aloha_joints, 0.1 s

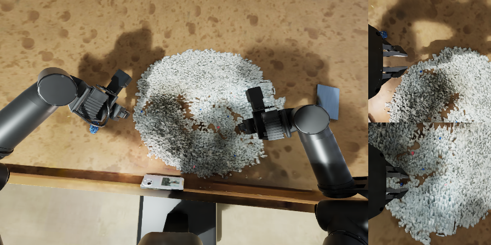R joints -24 -46 26 -94 -111 83 -61, 391 -282 32, 15 3 -99, 27 -96 1, 30. L joints -59 48 -68 -92 109 77 41, 423 220 64, 12 -8 -99, -53 -85 0, 29. Camera 252 -27 762, 19 0 -98, 3 -100 1
[-1.028, 0.838, -1.179, -1.613, 1.902, 1.351, 0.720, 0.27, -0.422, -0.809, 0.460, -1.647, -1.940, 1.454, -1.068, 0.28]

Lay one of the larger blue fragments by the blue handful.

[-1.097, 0.828, -1.269, -1.609, 1.945, 1.302, 0.726, 0.28, -0.422, -0.809, 0.460, -1.647, -1.940, 1.454, -1.068, 0.28]
